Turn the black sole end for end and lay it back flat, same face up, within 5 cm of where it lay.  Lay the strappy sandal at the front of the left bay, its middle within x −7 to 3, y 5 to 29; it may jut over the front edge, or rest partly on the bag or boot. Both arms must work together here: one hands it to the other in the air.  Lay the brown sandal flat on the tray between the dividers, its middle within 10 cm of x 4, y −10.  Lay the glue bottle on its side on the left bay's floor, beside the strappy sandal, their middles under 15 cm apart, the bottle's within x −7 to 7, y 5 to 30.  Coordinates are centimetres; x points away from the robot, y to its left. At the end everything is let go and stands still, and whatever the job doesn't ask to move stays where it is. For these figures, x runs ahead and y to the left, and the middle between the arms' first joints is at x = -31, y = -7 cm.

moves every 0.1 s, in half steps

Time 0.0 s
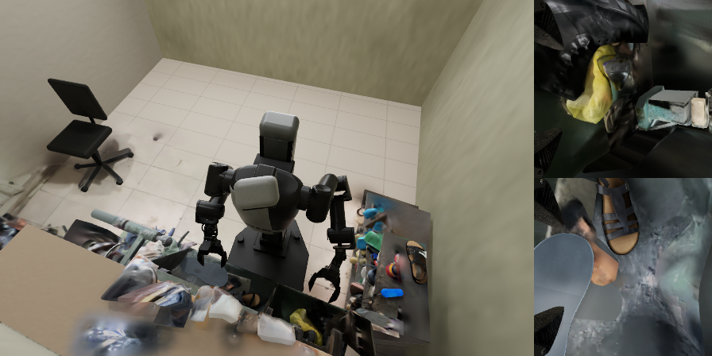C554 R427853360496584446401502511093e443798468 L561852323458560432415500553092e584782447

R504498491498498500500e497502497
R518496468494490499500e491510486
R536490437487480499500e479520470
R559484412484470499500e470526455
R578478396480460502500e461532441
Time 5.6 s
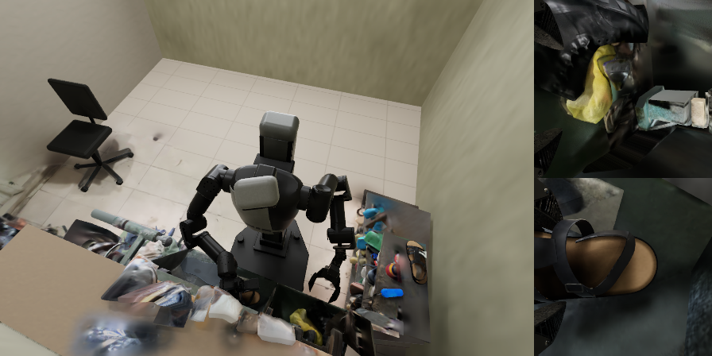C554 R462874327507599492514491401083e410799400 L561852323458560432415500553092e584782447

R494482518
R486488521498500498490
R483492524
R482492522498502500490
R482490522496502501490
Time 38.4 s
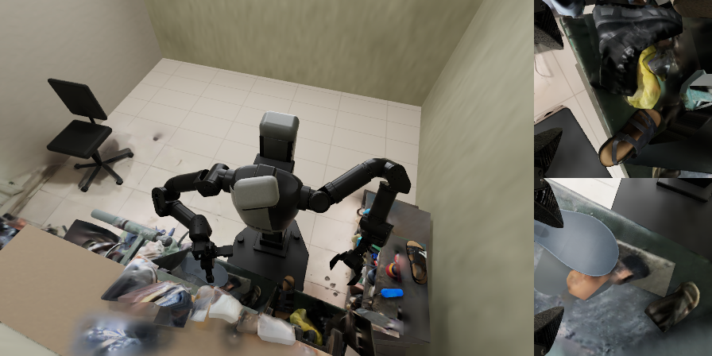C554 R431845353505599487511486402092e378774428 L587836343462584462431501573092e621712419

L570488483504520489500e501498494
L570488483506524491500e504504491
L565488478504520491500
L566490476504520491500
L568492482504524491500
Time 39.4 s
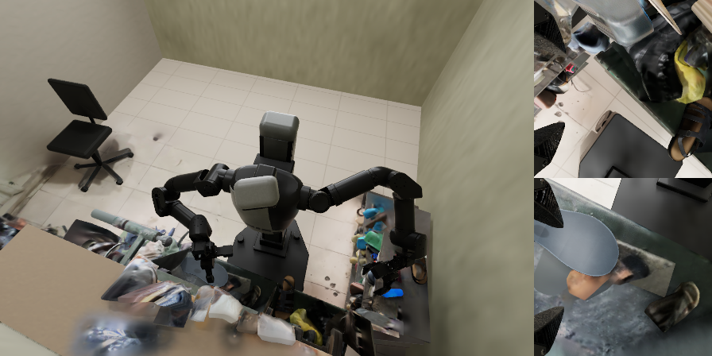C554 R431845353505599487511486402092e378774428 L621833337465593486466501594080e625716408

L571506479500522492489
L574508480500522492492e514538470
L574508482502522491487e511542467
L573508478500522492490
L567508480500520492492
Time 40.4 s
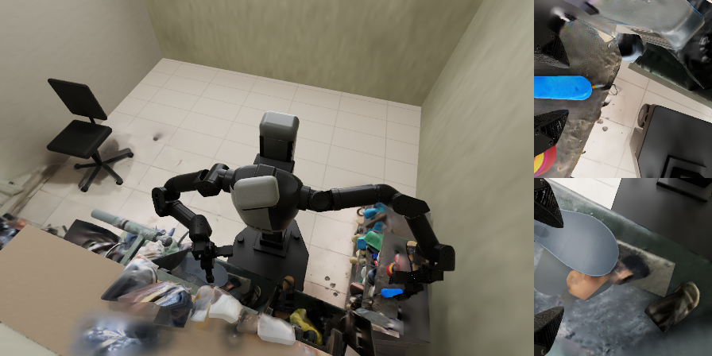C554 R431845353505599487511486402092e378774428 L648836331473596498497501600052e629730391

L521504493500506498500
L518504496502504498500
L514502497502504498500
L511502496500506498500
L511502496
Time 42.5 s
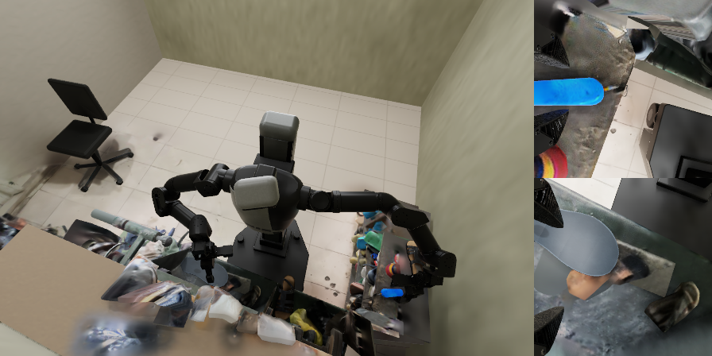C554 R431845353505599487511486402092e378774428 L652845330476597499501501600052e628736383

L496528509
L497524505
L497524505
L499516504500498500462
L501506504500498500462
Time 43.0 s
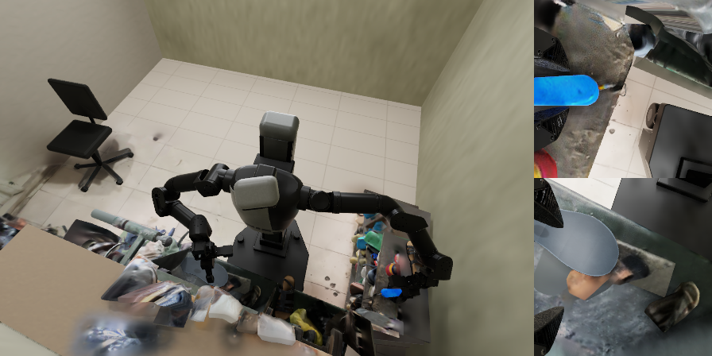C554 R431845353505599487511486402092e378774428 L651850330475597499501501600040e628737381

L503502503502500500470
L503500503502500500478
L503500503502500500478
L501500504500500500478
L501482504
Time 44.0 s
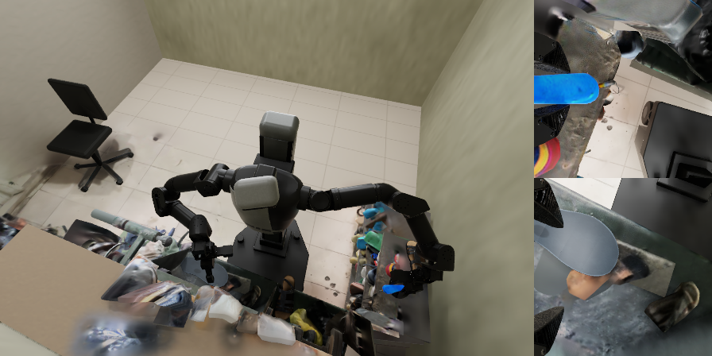C554 R431845353505599487511486402092e378774428 L648835332475597499501501600037e629728393

hold
hold
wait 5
L471500506502492500490
L441500510500486500490
L421498513498486502490
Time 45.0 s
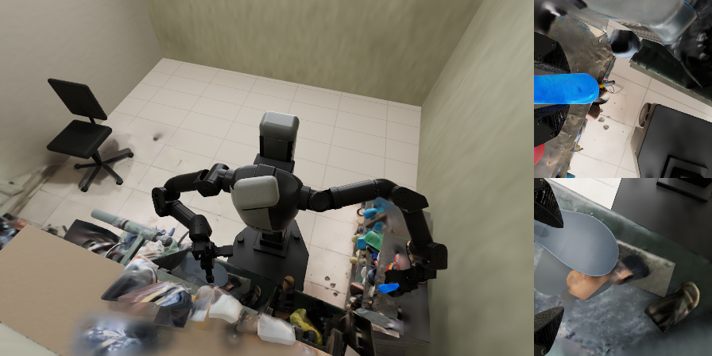C554 R431845353505599487511486402092e378774428 L643835333477597498495500600037e628725397

L445498510500490502490
L445500510500488502490
L437502509498484500490
L421502515500484502490
L443502510500490502490
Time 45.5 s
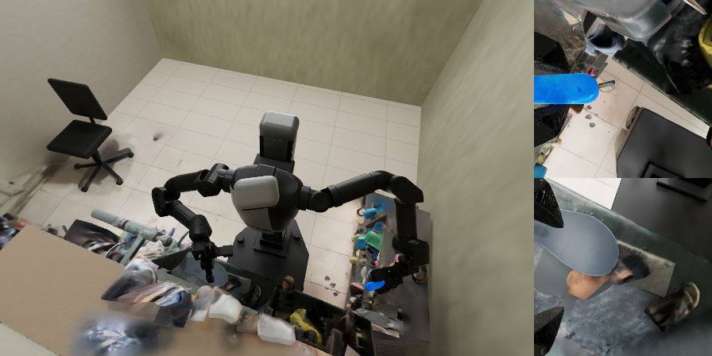C554 R431845353505599487511486402092e378774428 L626836336477597495481500598037e626719406

L445506510498490502490e497498523
L439510511500484500490e495500526
L421512513500482502490
L442508508498488502490
L445512510498488502490
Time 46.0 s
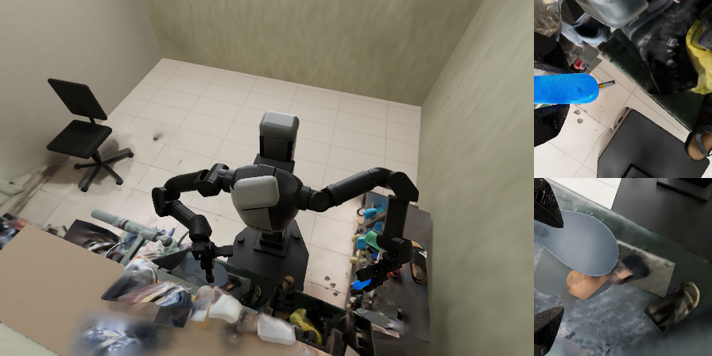C554 R431845353505599487511486402092e378774428 L613838339478597492468501595037e626719409

L439516509500482500490
L419518511500484502490
L442512506500490502490
L444516504501490504490
L438522499498484502490
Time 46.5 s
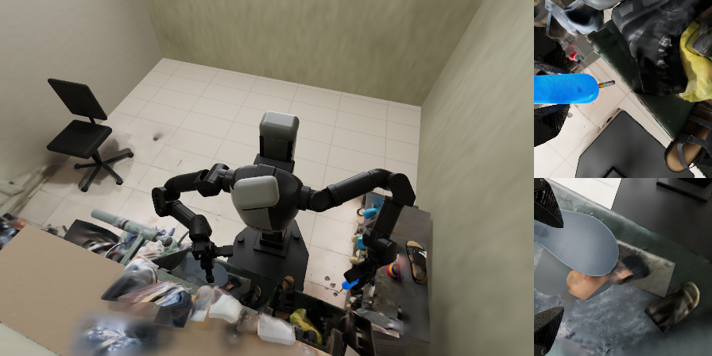C554 R431845353505599487511486402092e378774428 L600842340480597489454501589037e626721408

L420526501498482502490
L443516502500490502490
L444518498500490502490
L441526492500482500490
L421528494501484504490
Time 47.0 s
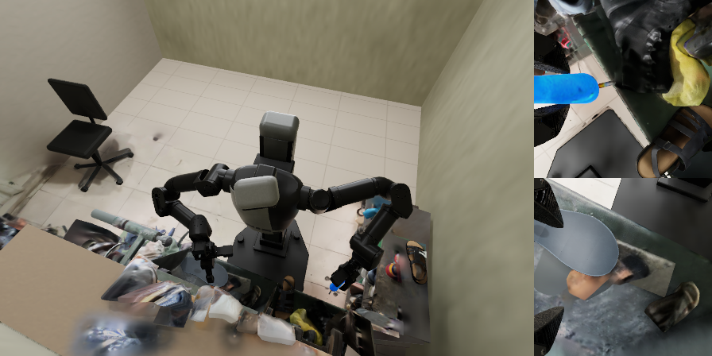C554 R431845353505599487511486402092e378774428 L585848340482597486441501581037e628730401

L445518493498492502490e504540472
L447520493498490502490e503542467
L439526491500482502490
L428532491500484502490
L453522492500490500490
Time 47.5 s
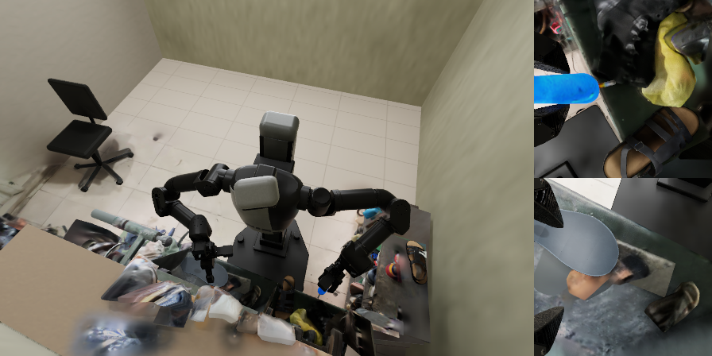C554 R431845353505599487511486402092e378774428 L571854339483597483431501572037e629739389

L452522494500490500490
L443528490500484500490
L429532493502482502490
L454524495502490500490
L456526495500492500490
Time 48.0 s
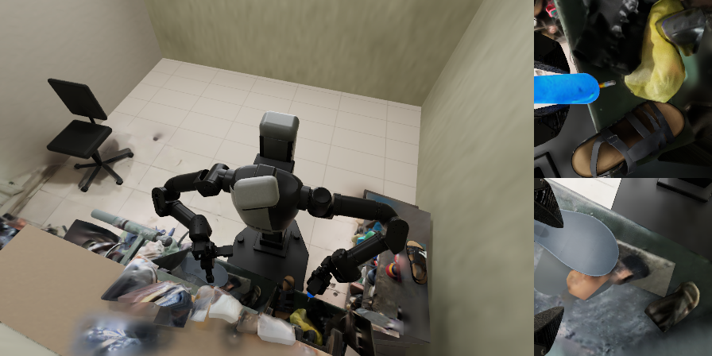C554 R431845353505599487511486402092e378774428 L558860336485597480422501563037e625743372

L449534492500486500490
L438542497502486502490
L463528500502494500490
L475538497
L475554489500504500490
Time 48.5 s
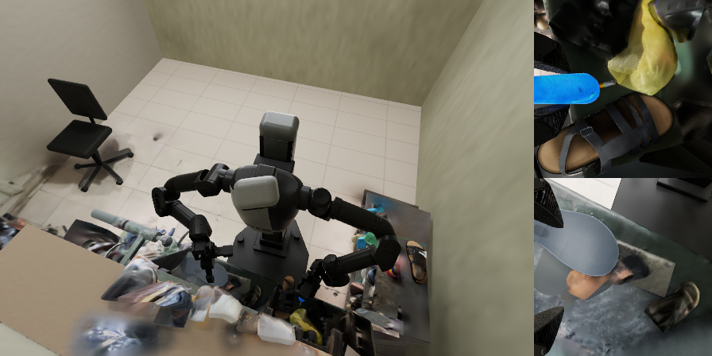C554 R431845353505599487511486402092e378774428 L548869334486597479418500557037e618748357

L478560490502508500490
L486556493502508500490
L495542495
L500532500
L500518502500500498514
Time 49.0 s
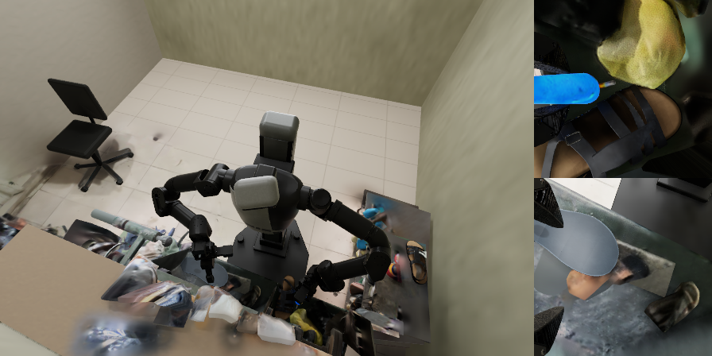C554 R431845353505599487511486402092e378774428 L545880332486597481420500560037e611753349

L498506500500500498512
L498500500500500500510
hold
hold
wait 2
L501480504
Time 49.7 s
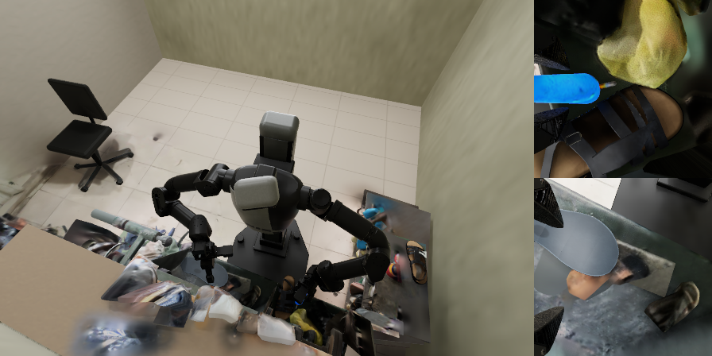C554 R431845353505599487511486402092e378774428 L545880333486597481420501560047e611753350

L503458505
L509438512500500500516
L512426516498500500516
L515414523498498502540
L518406529500498502533
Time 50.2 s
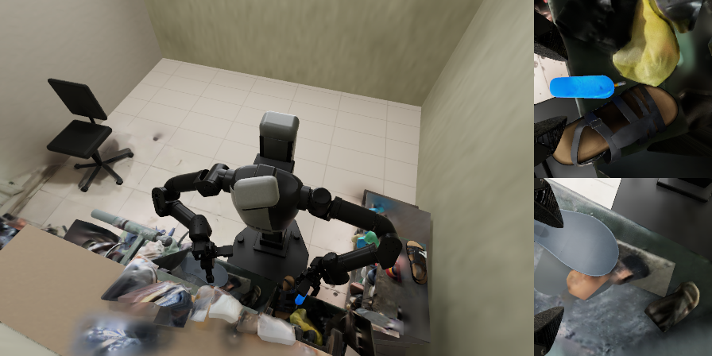C554 R431845353505599487511486402092e378774428 L549863338486597481421500561075e620746360

L511440514498498500524
L499478496496500501510
L499498496
hold
hold
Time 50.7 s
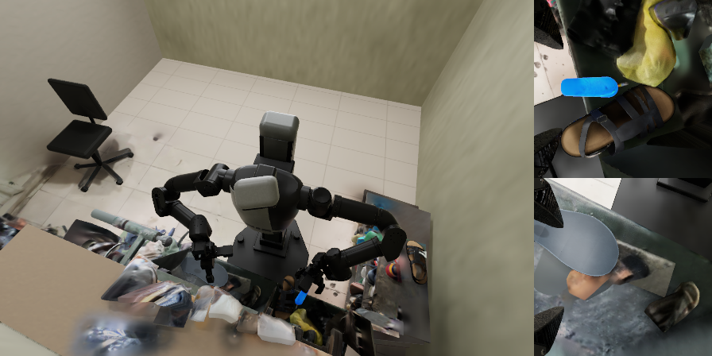C554 R431845353505599487511486402092e378774428 L549858339486597480420501560092e623744366

hold
R493506504500504502500
R483514508500508502500
R480520512503510503500
R477522515505510503500
R481522514505510503500
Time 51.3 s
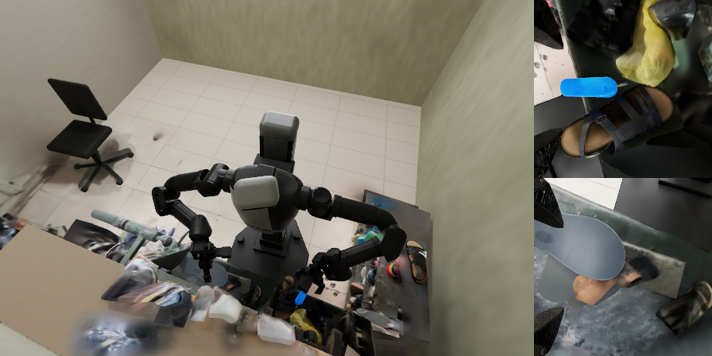C554 R427848355502599488504487401092e378774429 L549858339486597480420501561092e623744366

R478522513503510503500
R488514509502506502500
R486514511502506502500
R482518510502510502500
R478522513505512503500
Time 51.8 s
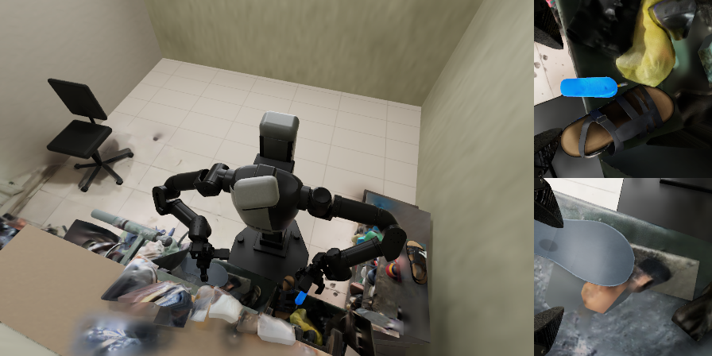C554 R422852357499599489497489401092e378774431 L549858339486597480420501561092e623744366

R478520513505512503500
R480520512502510502500
R480522512502510502500
R486514511502506502500
R486512509503506503500
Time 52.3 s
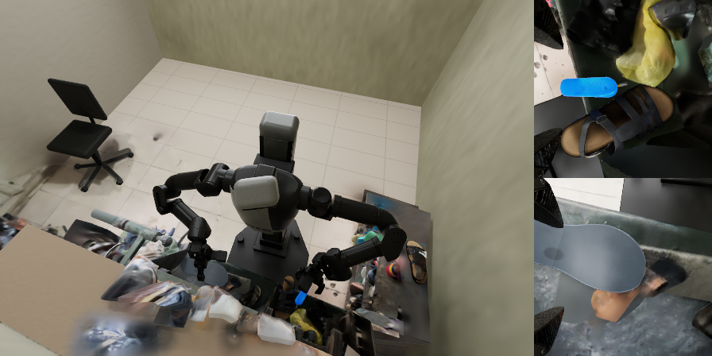C554 R418856359497600491490491401092e378774432 L549858339486597480420501561092e623744366

R482516510503510503500
R480522512503510503500
R480522512502510502500
R478520513502512502500
R478520513505512503500
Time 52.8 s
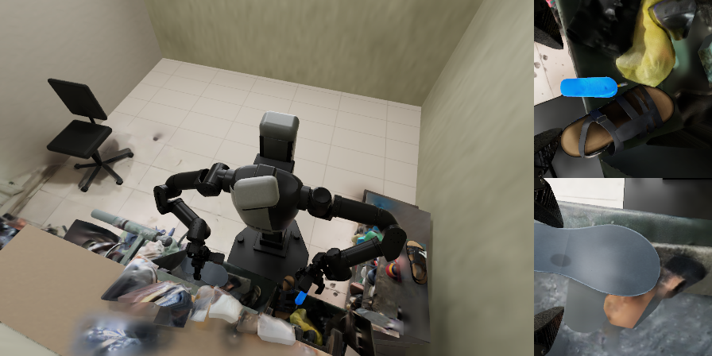C554 R412861362493600494481493402092e379775433 L549858339486597480420501561092e623744366

R488514509502506502500
R490514508502506502500
R482516512503508503500
R478520513503510503500
R480520512502510502500
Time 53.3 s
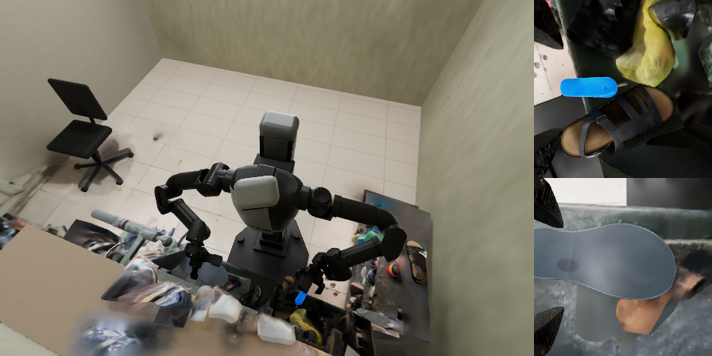C554 R408864364491599496475494403092e379775434 L549858339486597480420501561092e623744366

R482518512502510502500
R484516510503510503500
R488516509502508502500
R490514508502506502500
R488512509502506502500
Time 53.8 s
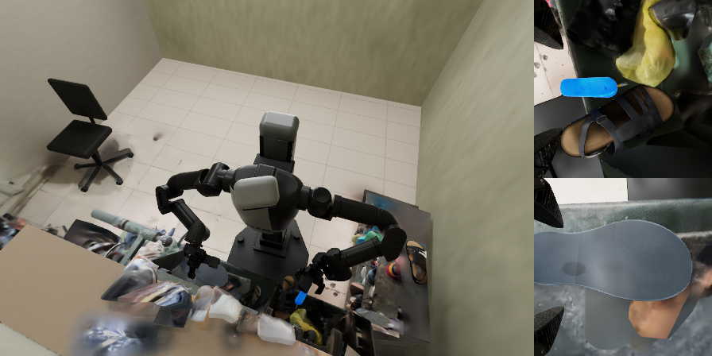C554 R404868366489599498468495405092e380776434 L549858339486597480420501561092e623744366

R490512508502506502500
R491512508502506502500
R493510506
R493510506502504500500
R493508506
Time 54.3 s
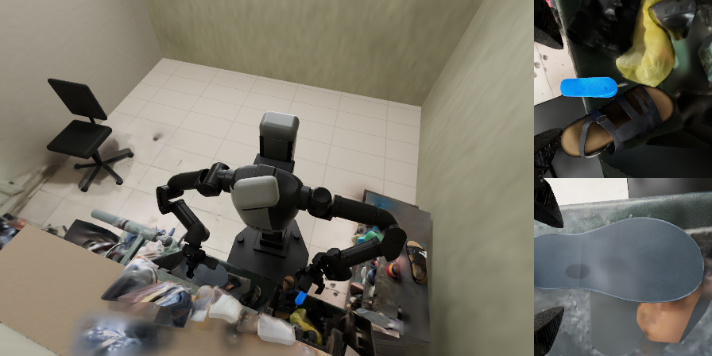C554 R402870367488599500465496407092e380777434 L549858339486597480420501561092e623744366

R493508504500504502500
R493508506
R495508507502504500500
R493508508502504500500
R493508504500504502500
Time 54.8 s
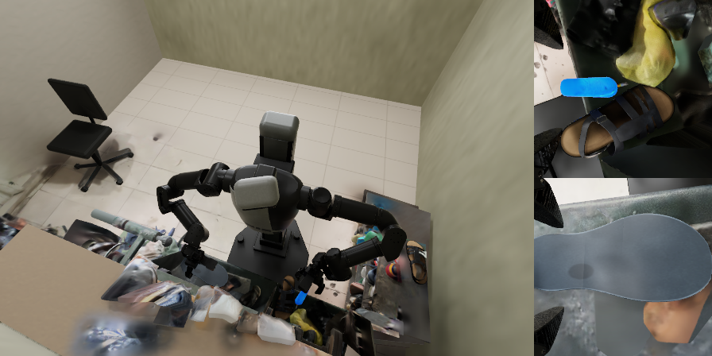C554 R400871368487599501462496408092e381777435 L549858339486597480420501561092e623744366

R493508506502504502500
R495508505502504500500
R493508504500504500500
R493508504500504502500
R497506505
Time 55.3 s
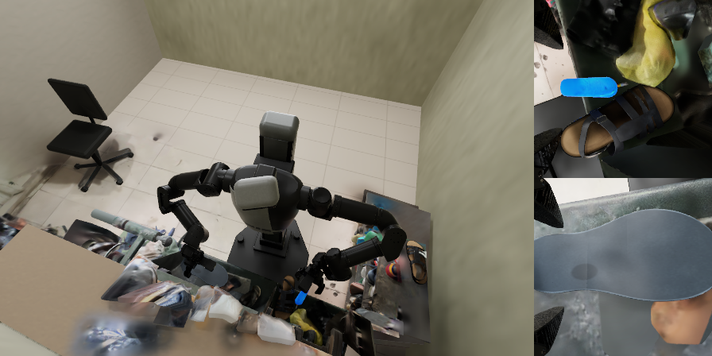C554 R398873369486599502459496409092e381778435 L549858339486597480420501561092e623744366

hold
hold
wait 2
R500512500
R500522500
R502524502
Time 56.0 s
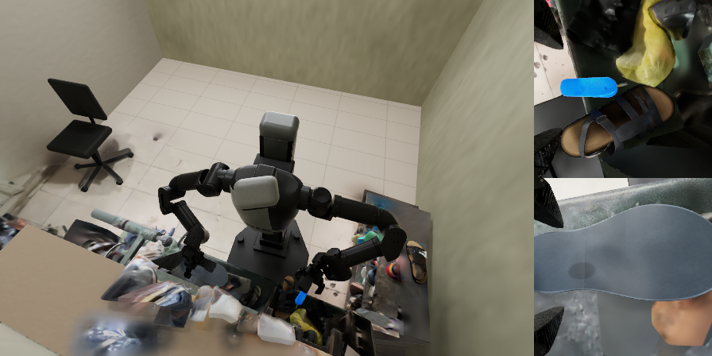C554 R398875368486599502459496409092e382779435 L549858339486597480420501561092e623744366

R503524505
R501522504
R501520504502502498500
R501518504
R500512502
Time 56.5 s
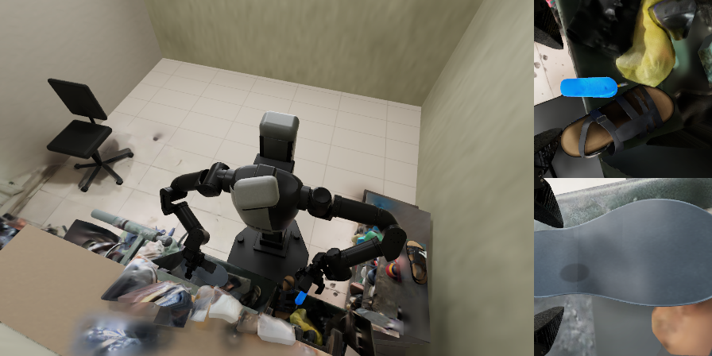C554 R398880369486599502458496409092e384781435 L549858339486597480420501561092e623744366

R503512503
R502512502
R503512503
R503510505
R506508509
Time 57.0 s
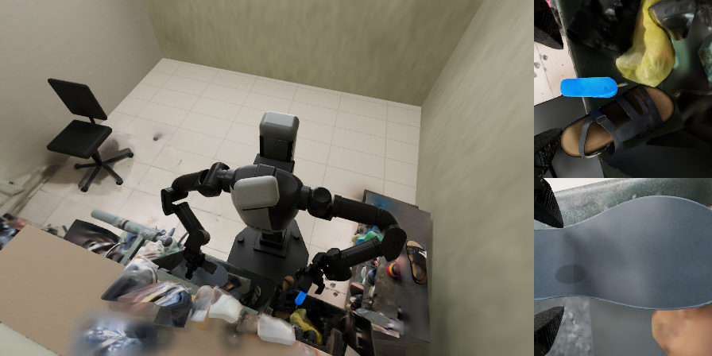C554 R398882369486599502458496409092e385782435 L549858339486597480420501561092e623744366

R506508509
R506506509
R506504511
R506504511498500500500
R506504511
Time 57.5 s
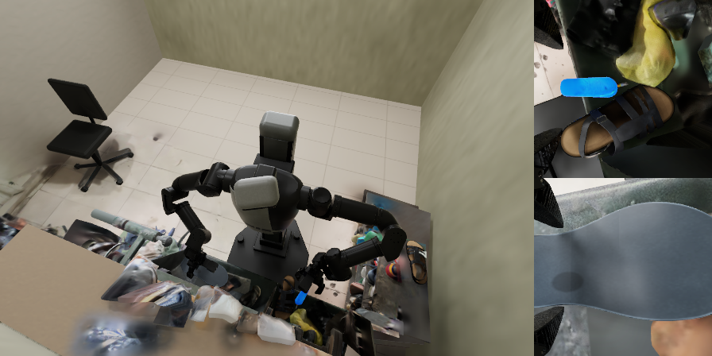C554 R399884371486599502458496409092e385783436 L549858339486597480420501561092e623744366

R504502507
R503502503497500503500
R500504502491500504500
R505508503492498502500
R505506505494500501500
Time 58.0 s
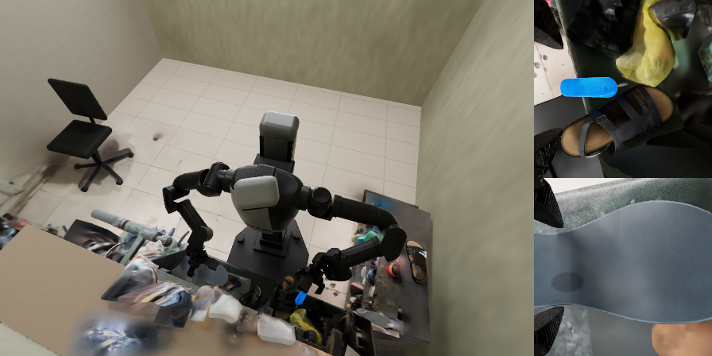C554 R399884371483599496458490410092e386783439 L549858339486597480420501561092e623744366

R502502502
R504500501
R504498499500500500495
R504498499500500500495
R504498501500500500473
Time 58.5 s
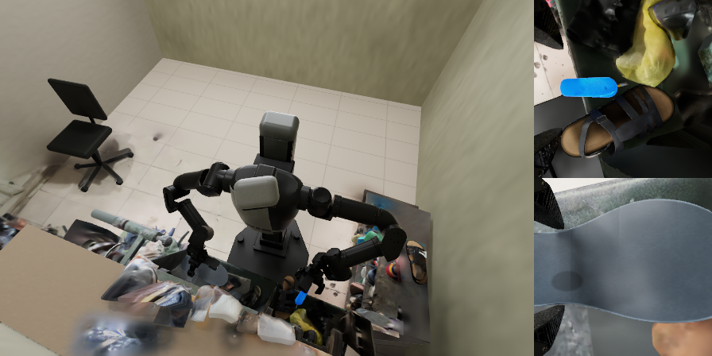C554 R399884371483598495458488410089e386783439 L549858339486597480420501561092e623744366

R502500502500500500475
R502500502500498500477
R502500502500498500477
R502500502500500500477
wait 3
R502488500
R502476500
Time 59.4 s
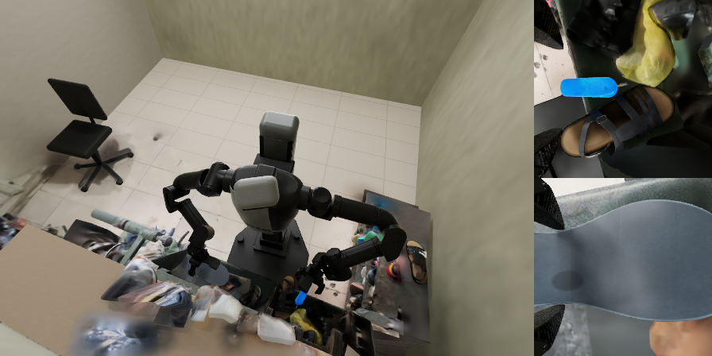C554 R400883372483598496458489410089e386783440 L549858339486597480420501561092e623744366

R499476496
R507480492495500497490
R517482494493498495490
R522484495493498495490
R522486497495500495490
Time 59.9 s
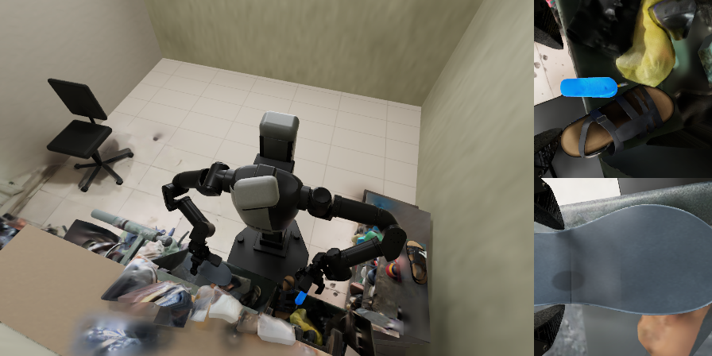C554 R405879372487599492459487410089e385781441 L549858339486597480420501561092e623744366

R517486494495500495490
R517486494493500495490
R521486493493500495490
R524486497495500495490
R523486495493500495490
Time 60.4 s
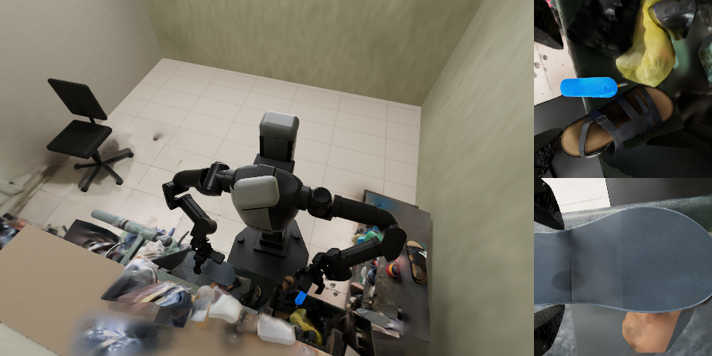C554 R411876371492599487459485410089e385781444 L549858339486597480420501561092e623744366

R523486493493500495490
R525488495492500493490
R525488493492500493490
R526486497495500495490
R525486495493500495490
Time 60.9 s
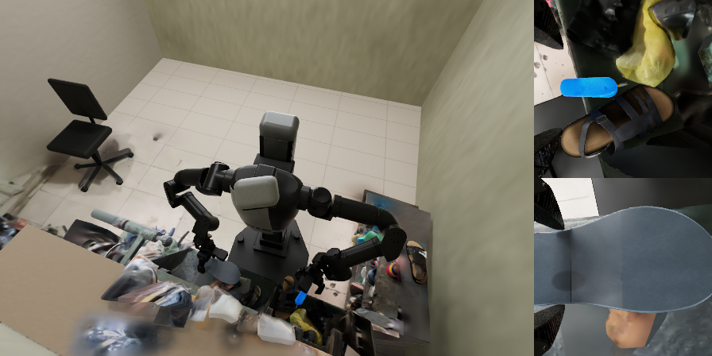C554 R418873371497598482458482411089e386780447 L549858339486597480420501561092e623744366

R525486495492500493490
R526488497494498493490
R523486493493498495490
R523488493493500495490
R525488495492500493490
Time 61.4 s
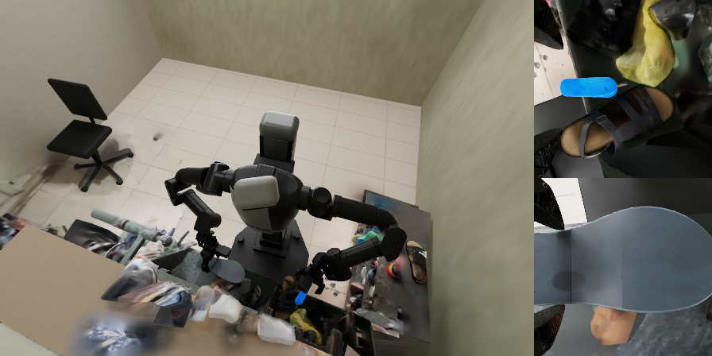C554 R425871370503597477458480412089e386779449 L549858339486597480420501561092e623744366

R525486495492500493490
R513490495493462508490
R503496495494422520490
R488502501496408528490
R484502499496410529490
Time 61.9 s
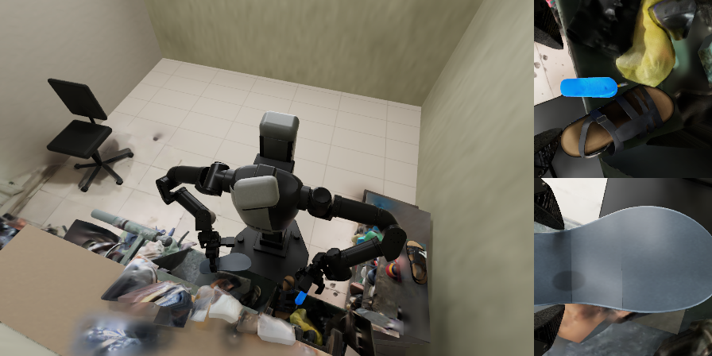C554 R430869370506596474511474404089e379770445 L549858339486597480420501561092e623744366

R485500497496410528490
R485500495496412528490
R482500492494412528490
R486500491493410526490
R483498489493412526490
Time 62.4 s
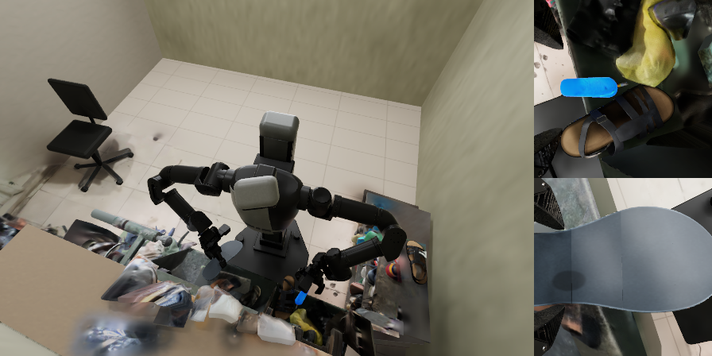C554 R430869371506597476584482448089e373762439 L549858339486597480420501561092e623744366

R485496485491412526490
R486496484491412526490
R490496484493412526490
R492496483493412524490
R494494481491412524490
